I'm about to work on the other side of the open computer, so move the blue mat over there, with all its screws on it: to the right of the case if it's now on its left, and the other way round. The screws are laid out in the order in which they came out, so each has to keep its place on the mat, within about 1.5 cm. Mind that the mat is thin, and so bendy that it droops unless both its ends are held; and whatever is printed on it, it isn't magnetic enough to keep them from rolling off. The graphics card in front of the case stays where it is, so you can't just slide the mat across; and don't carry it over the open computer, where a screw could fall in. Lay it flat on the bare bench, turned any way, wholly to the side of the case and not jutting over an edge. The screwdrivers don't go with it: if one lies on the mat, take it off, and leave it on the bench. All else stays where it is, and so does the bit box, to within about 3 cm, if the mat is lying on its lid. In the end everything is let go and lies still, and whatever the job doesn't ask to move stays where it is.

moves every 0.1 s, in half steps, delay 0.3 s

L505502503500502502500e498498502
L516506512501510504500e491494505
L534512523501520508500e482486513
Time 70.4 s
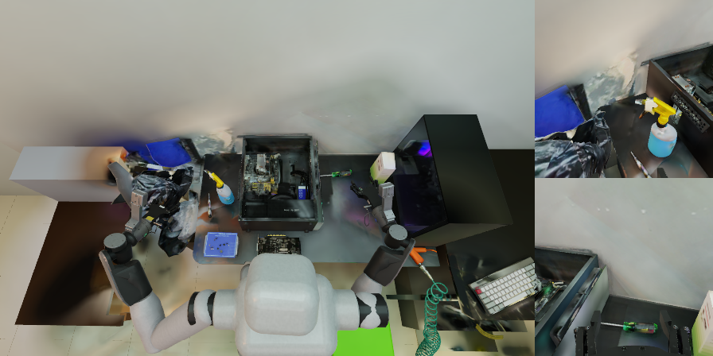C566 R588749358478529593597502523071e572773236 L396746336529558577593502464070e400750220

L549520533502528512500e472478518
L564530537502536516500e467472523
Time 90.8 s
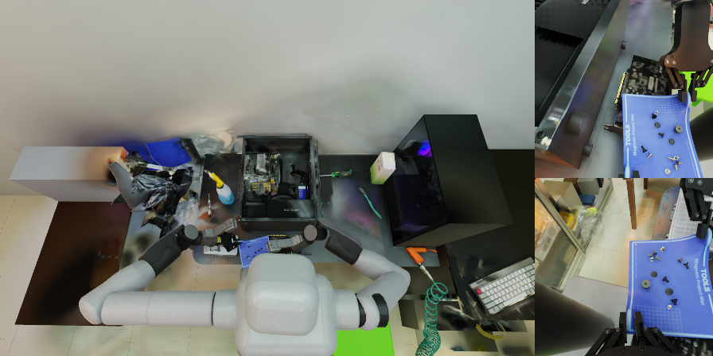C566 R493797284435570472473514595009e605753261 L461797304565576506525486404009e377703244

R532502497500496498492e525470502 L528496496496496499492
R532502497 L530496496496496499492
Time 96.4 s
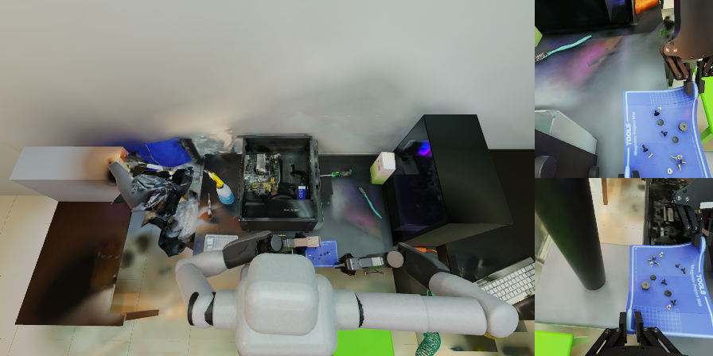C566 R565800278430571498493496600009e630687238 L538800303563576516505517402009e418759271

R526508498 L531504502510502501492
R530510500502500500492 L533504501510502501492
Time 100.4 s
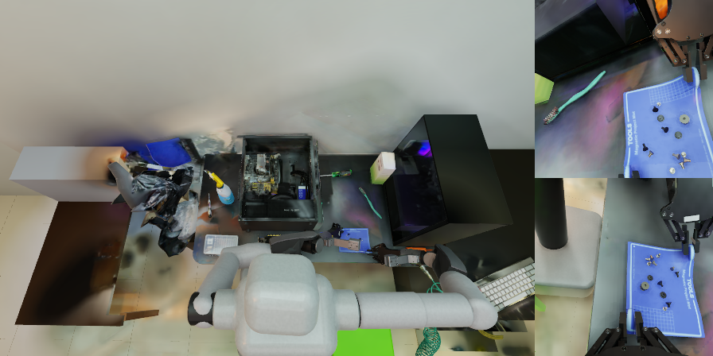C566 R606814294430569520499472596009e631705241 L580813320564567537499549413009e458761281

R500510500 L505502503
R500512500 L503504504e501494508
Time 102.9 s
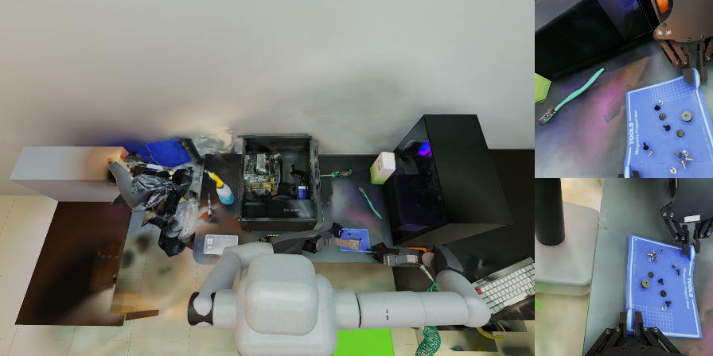C566 R607818296430569521499471596009e631710242 L582817321564567537499549413009e460761282

R503498508 L499504496
R503500506 L500504498
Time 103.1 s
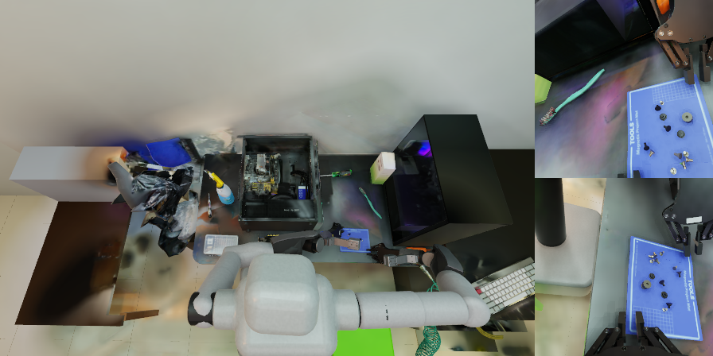C566 R607818295429568520499471596017e631710242 L582817322565566537499550413016e460761282

R503500506
R503500504
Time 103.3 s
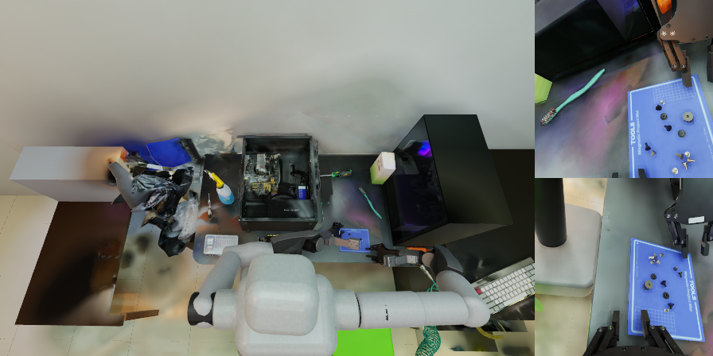C566 R607818295429568520499471596025e631710242 L582817322565566537499550413024e460761282

R503496504 L500498500
R501494504 L500494500
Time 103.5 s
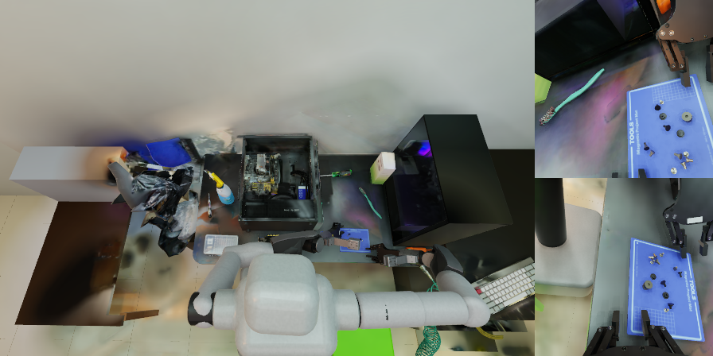C566 R607818295429568520499471596025e631710242 L582817322565566537499550413024e460761282

R501474504 L500476500
R501458506 L500460500
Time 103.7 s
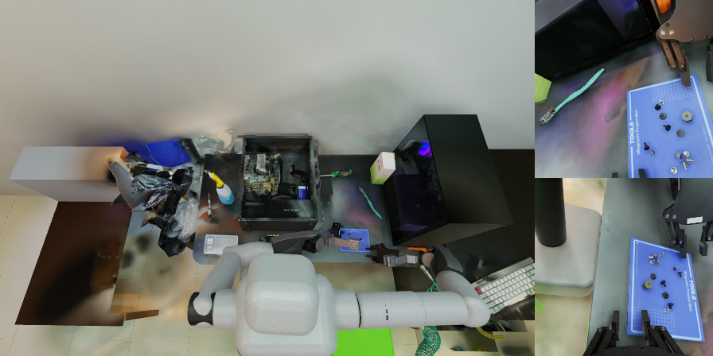C566 R607818295430568520499471596025e631710242 L582817322565566537499550413024e460761282

R505442505 L500442502
R503434508 L500434502
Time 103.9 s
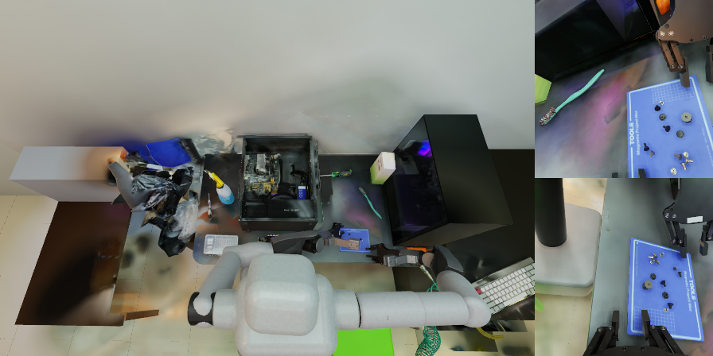C566 R607817295430568520499471596025e631708242 L582816321565567537499550413024e460761282

R503436508 L501434504
R503440506 L502440502
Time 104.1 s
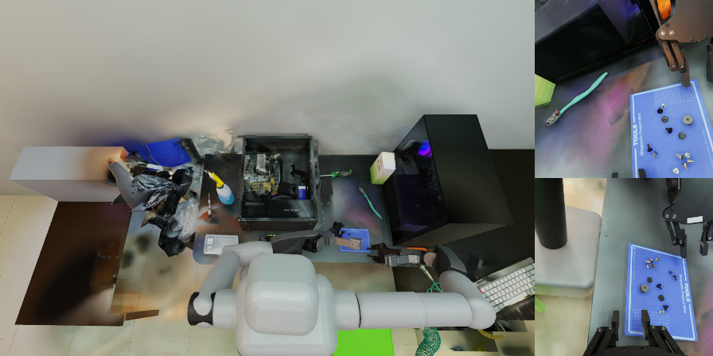C566 R607813294430568520500472596025e631705241 L582812321565567537499550413024e459760283

R503462506 L500466502
R503484506 L500486502
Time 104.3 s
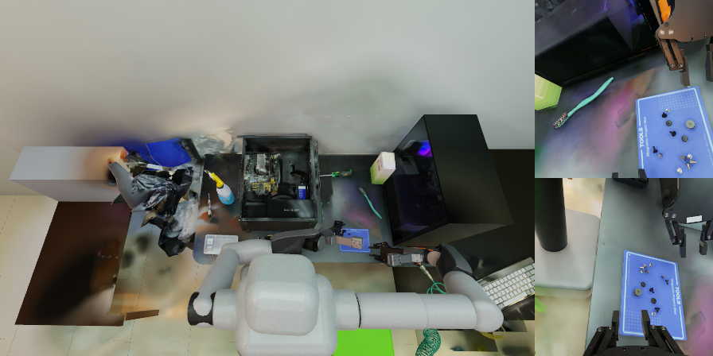C566 R607807295430568520500472596025e631699240 L581805321565567537499549413024e459759285

R499496506
R501496506
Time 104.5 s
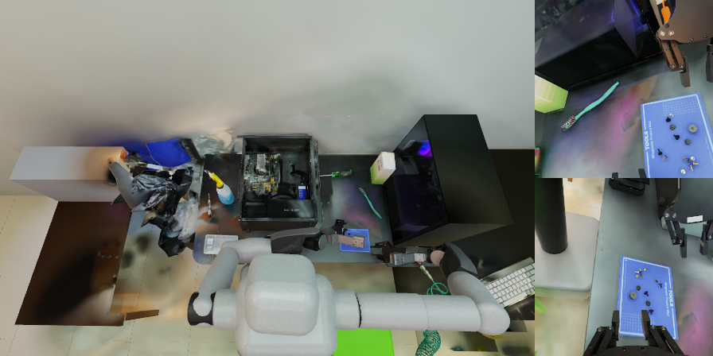C566 R607802294430568520500472596025e631695239 L582800321565566537499550413024e458758286

R501496506
R501496506
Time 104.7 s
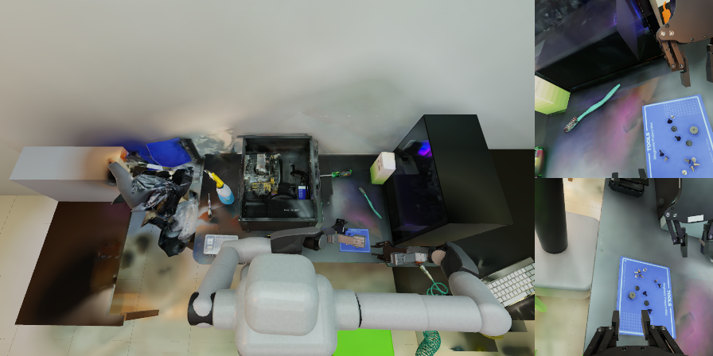C566 R607801295430568520499472596025e631694238 L582800321565566537499550413024e458757286

R501496506
R501498504
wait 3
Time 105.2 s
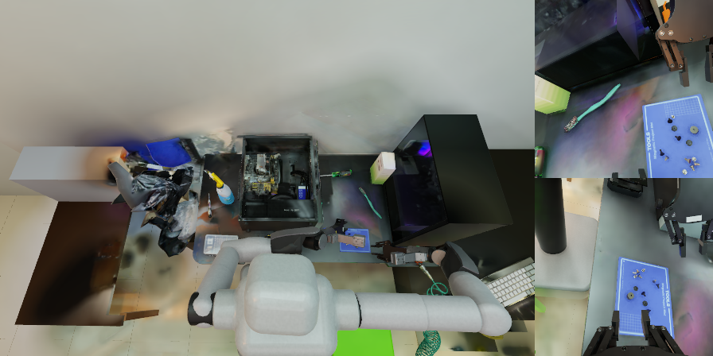C566 R607801295430568520500471596025e631694238 L582799321565566537499550413024e458757286

hold
hold
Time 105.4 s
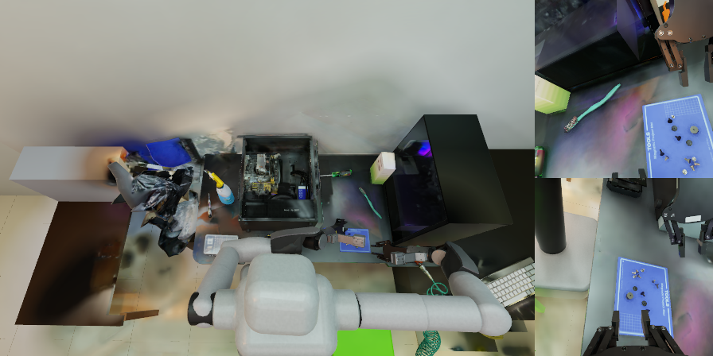C566 R607801295430568521500471596025e631694238 L582799321565566537499550413024e458757286

hold
hold
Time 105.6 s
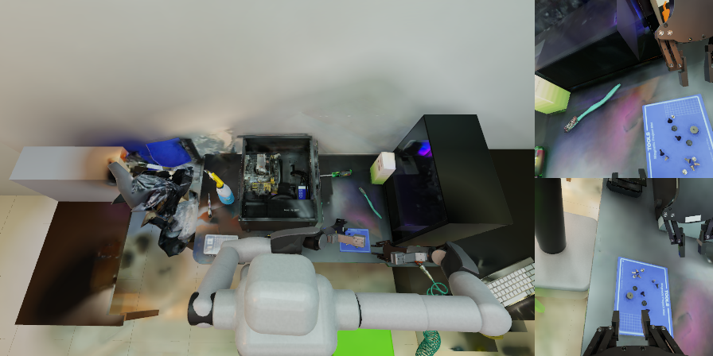C566 R607801295430568521500471596025e631694238 L582799321565566537499550413024e458757286

hold
hold
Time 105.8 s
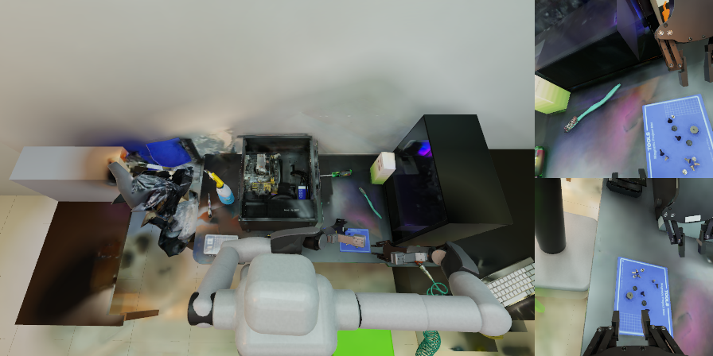C566 R607801295430568521500471596025e631694238 L582799321565566537499550413024e458757286

hold
hold
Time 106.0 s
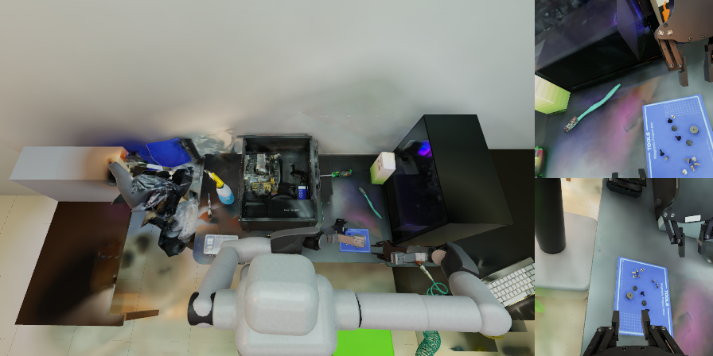C566 R607801295430568521500471596025e631694238 L582799321565566537499550413024e458757286

hold
hold
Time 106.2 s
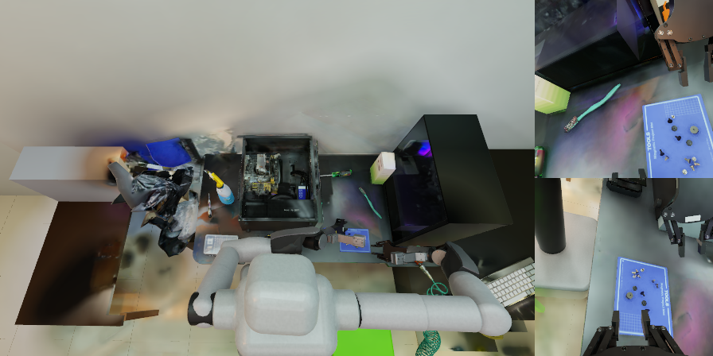C566 R607801295430568521500471596025e631694238 L582799321565566537499550413024e458757286

done
